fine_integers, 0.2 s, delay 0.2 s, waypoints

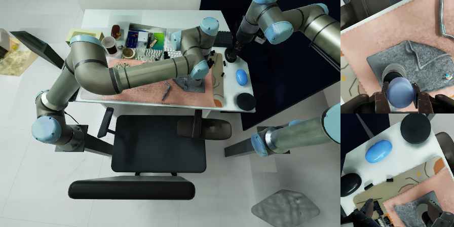R 409 -320 244, 0 1 -100, -86 51 0, 87. L 381 -144 135, 0 0 -100, 49 87 0, 40. Camera -176 15 957, 33 0 -94, 1 -100 0
40868,-32039,24361,-15525,27277,69,8722,38099,-14411,13470,-7961,-30378,47,3962

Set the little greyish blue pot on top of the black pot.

40865,-32042,24400,-15491,27270,59,8760,37638,-15134,13300,-8005,-30361,32,36
